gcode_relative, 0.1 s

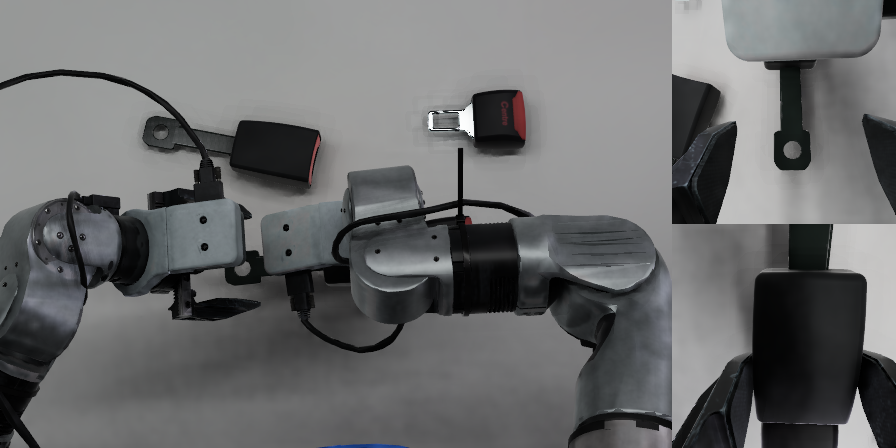R 246 -40 54, 0 0 -100, 100 0 0, 50. L 245 70 96, -2 -71 -70, -100 2 0, 67. Camera 88 10 964, 20 -2 -98, -10 -100 0

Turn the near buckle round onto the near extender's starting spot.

T1 G91 G1 X0.6 Y0.0 Z1.0 A0.0 B0.0 C0.0 S34.1
T2 G91 G1 X0.0 Y0.0 Z0.0 A0.0 B0.0 C0.0 S67.8
